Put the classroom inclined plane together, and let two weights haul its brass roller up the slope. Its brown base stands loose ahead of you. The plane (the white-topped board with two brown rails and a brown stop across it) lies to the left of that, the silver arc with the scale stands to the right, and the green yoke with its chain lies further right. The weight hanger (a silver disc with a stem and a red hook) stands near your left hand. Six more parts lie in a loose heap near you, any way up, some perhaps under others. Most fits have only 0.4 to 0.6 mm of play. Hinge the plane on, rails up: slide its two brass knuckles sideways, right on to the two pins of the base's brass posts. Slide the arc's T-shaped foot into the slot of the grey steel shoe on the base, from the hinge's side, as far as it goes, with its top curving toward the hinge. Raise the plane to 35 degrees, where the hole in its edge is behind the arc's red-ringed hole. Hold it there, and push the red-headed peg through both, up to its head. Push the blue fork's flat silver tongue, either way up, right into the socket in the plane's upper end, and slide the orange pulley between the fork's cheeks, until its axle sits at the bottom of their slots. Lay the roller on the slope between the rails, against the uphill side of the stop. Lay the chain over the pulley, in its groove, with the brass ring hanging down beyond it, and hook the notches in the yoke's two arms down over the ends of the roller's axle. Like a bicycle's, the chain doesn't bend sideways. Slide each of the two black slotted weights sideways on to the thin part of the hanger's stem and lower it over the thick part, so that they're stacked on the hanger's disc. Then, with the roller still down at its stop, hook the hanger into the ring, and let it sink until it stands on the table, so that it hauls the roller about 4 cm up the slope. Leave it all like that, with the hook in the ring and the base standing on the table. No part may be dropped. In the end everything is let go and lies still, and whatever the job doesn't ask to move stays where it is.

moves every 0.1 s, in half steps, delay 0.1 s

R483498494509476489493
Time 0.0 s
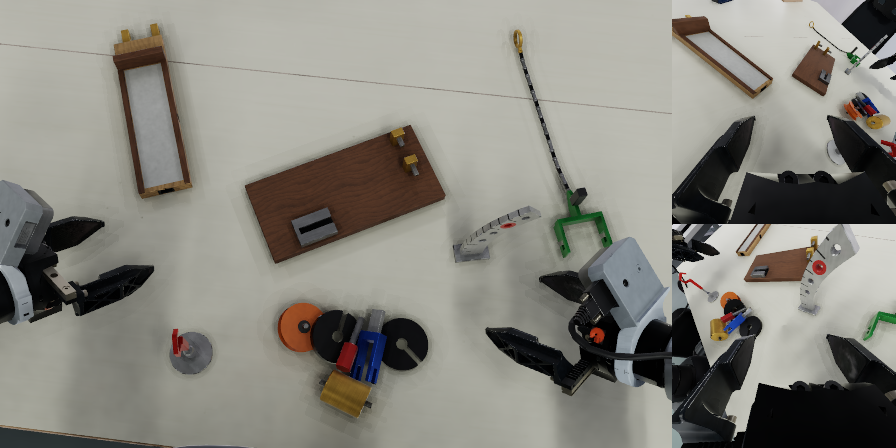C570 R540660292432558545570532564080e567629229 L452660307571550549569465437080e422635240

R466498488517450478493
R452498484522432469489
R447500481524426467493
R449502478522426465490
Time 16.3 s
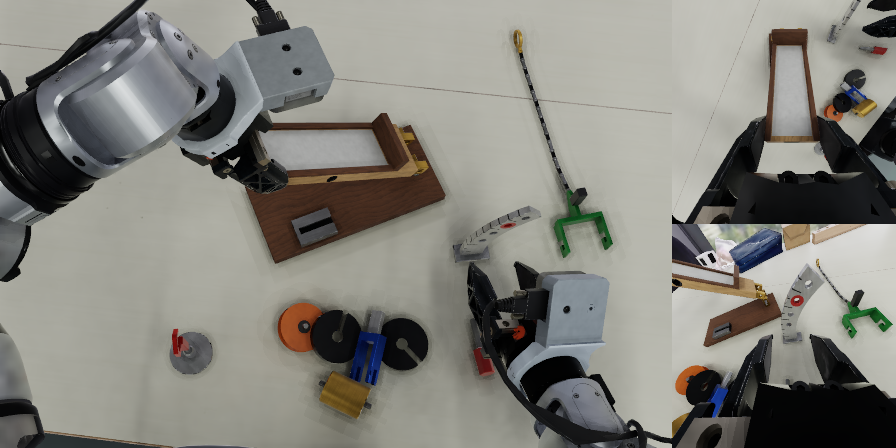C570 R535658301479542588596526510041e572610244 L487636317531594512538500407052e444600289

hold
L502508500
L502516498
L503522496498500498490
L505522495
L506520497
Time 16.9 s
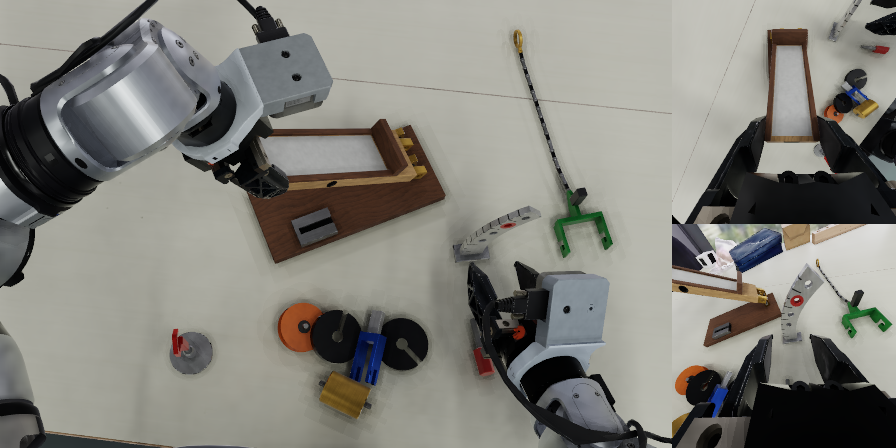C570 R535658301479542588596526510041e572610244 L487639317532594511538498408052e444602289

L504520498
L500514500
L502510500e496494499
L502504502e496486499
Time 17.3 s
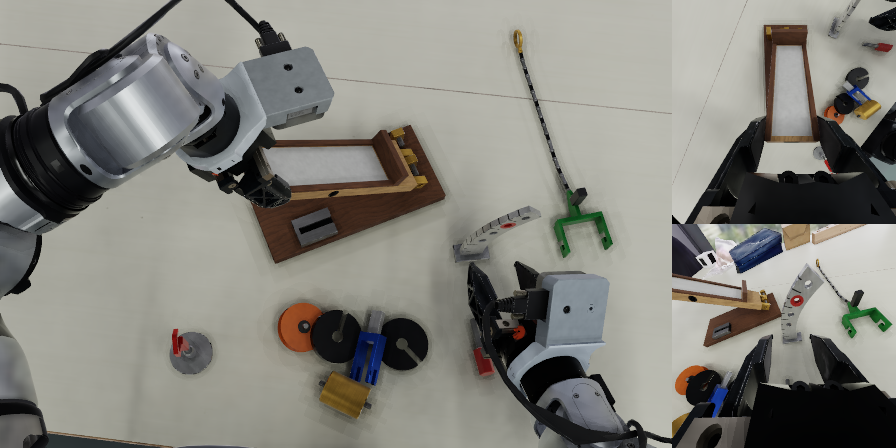C570 R535658301479542588596526510041e572610244 L487642317532594511538498408052e444604289

L502504498
L502504498498498500490
L501502496
L500500500
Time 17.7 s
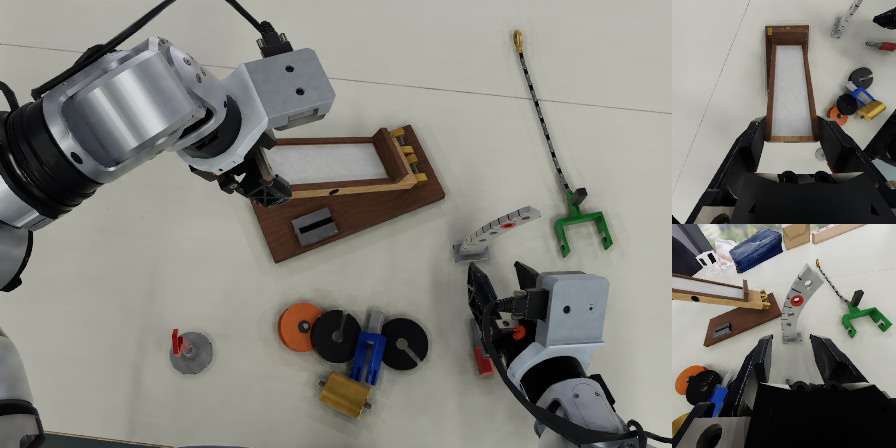C570 R535658301479542588596526510041e572610244 L487642317531594512538499408052e443603288

L498500502498500498490
L499502504e494478497
L497500508500504500490e496472497
L500502502502502502490
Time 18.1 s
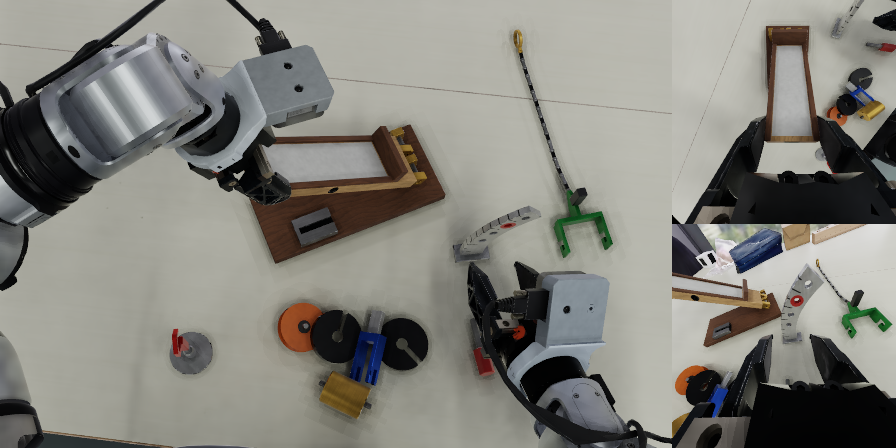C570 R535658301479542588596526510041e572610244 L487641317532594511538498408052e443602288

L502506498504500503490
L499504496504496503490
L499502496502494502490
L498500498498496500490e496486497
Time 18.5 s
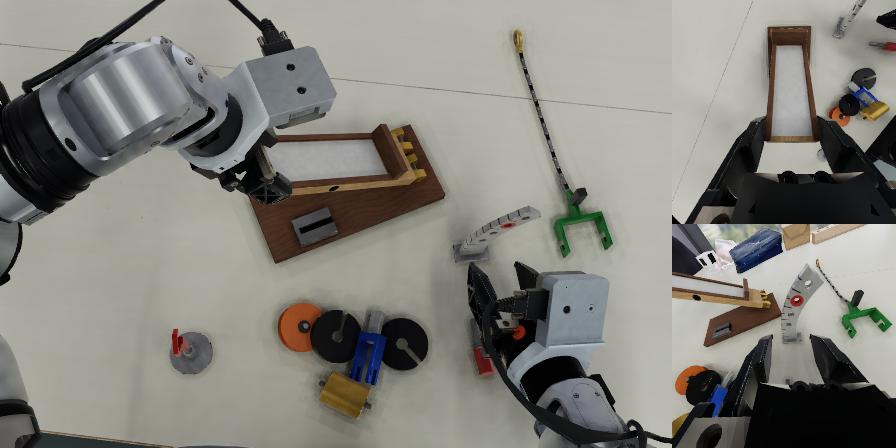C570 R535658301479542588596526510041e572610244 L488642317531594513539501408052e443600288

L496500502496498499490e496476497
L495502507496502499490
L497502508500502500490
L499502508
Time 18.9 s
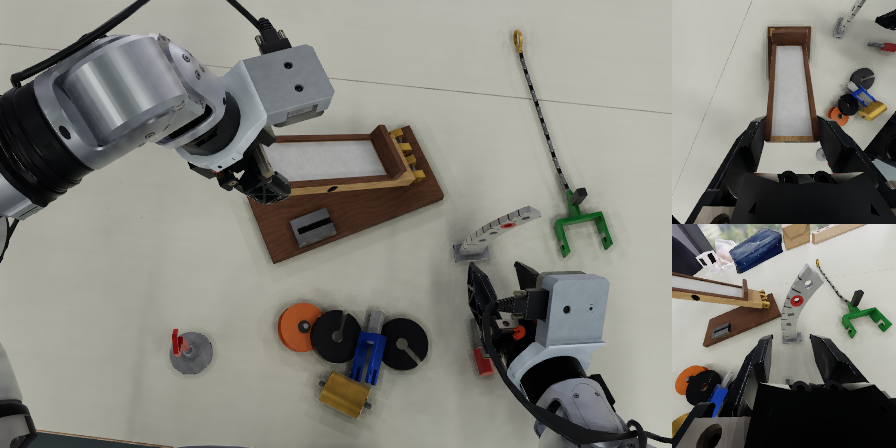C570 R535658301479542588596526510041e572610244 L487642317531594512538499408052e442598288

L499500506
L499500506
L499498504
L499498504
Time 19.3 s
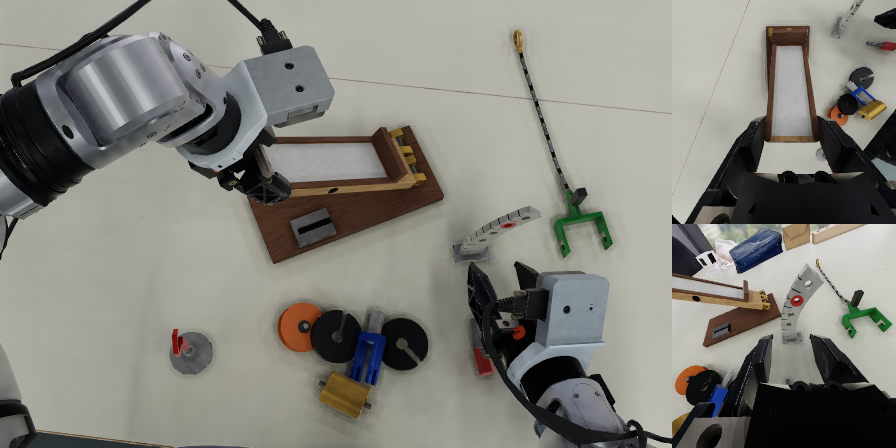C570 R535658301479542588596526510041e572610244 L487642317531594511538499407052e442597288

L499498504
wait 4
L500500498
L499502494500500498490
L499500494500498498490
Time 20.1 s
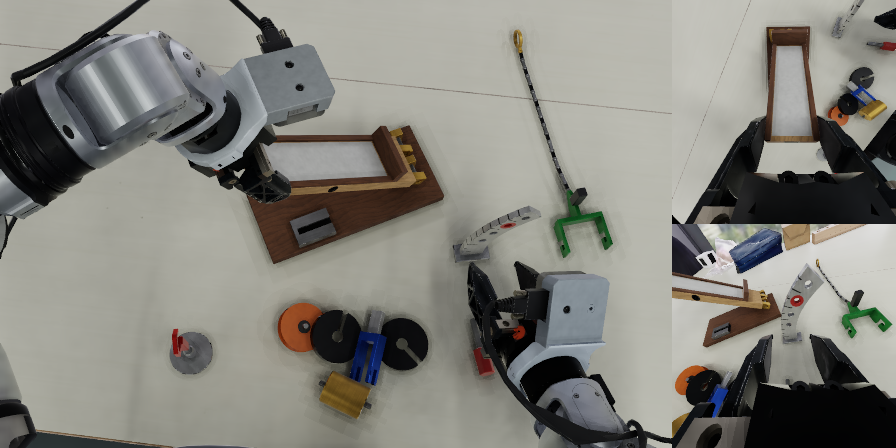C570 R535658301479542588596526510041e572610244 L487642318531594512538499407052e442597288

L499502494496498497490
L499500496496500499490
L500500498498504498490e498484496
L499502496500502500490e498484496
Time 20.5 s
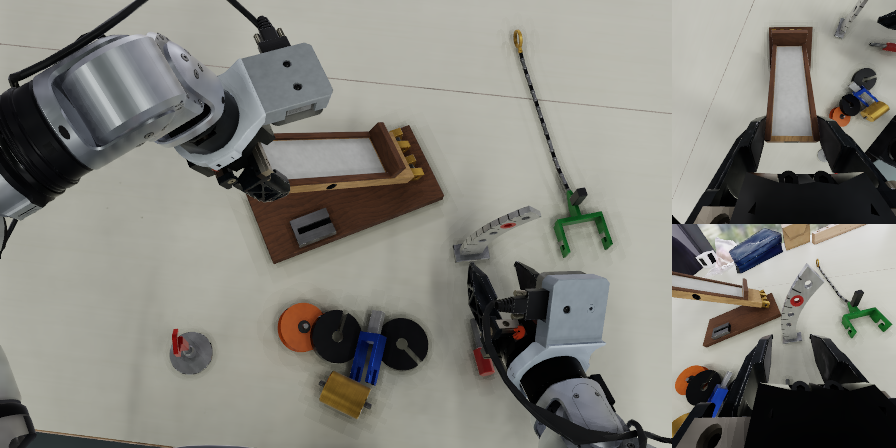C570 R535658301479542588596526510041e572610244 L487642318531594513538500407052e442597288

L501504494502500500490
L501504490500496500490
L501502490500496500490
L499502494496496499490
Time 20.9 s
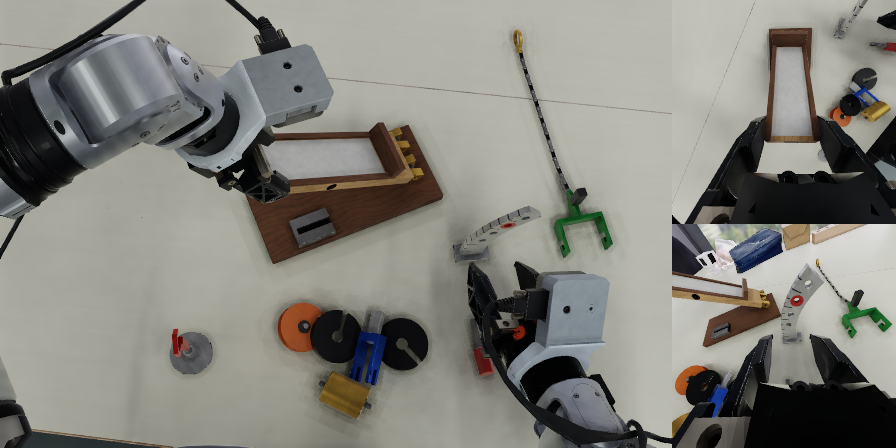C570 R535658301479542588596526510041e572610244 L487642318531594514539501408052e442595287

L498502498494498499490
L496502502494502499490
L499502504498504500490
L500504500502502502490
